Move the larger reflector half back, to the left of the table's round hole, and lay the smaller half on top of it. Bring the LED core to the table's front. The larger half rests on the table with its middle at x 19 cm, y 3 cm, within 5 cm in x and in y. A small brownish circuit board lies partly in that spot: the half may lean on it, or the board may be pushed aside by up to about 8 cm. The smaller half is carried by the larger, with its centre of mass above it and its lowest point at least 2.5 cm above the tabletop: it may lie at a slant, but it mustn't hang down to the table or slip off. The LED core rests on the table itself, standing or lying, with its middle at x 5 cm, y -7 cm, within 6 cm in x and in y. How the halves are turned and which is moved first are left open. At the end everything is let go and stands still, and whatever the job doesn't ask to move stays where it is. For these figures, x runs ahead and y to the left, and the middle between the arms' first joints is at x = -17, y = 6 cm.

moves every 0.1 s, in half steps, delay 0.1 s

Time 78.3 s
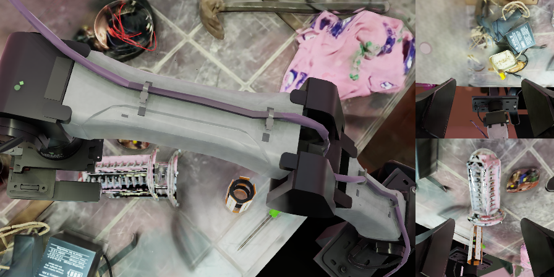C575 R462650283483599500501500600086 L431611224466587535571499570087

R511502500500502494500
R511502500
R510502501
R510502501
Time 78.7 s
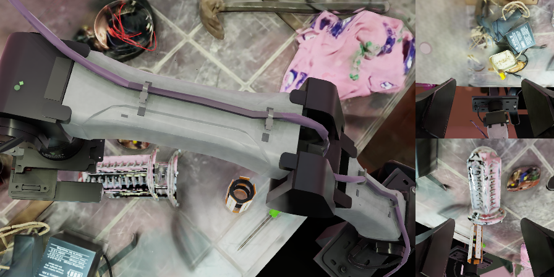C575 R462650283484599500501500600086 L431611224466587535571499570087

R510502501
R510502501
R510502501
R510502501
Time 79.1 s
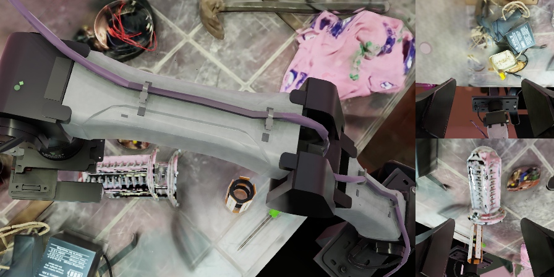C575 R462650283484599500501500600086 L431611224466587535571499570087

R510502501
R510502501
R510502501
R510502501
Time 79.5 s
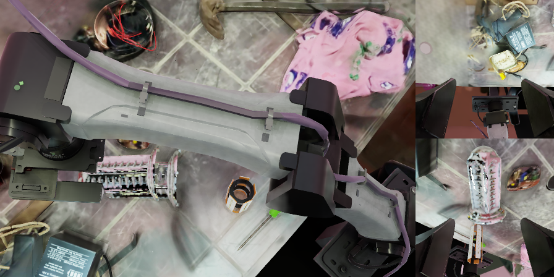C575 R462650283484599500501500600086 L431611224466587535571499570087

R510502501
R510502501
R510502501
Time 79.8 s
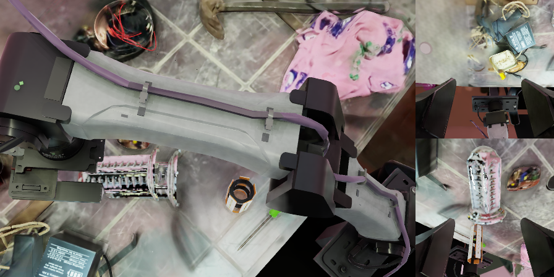C575 R462650283484599500501500600086 L431611224466587535571499570087

R508502500
R507502501
R507502501
R507502501
R507502501
R507502501
done
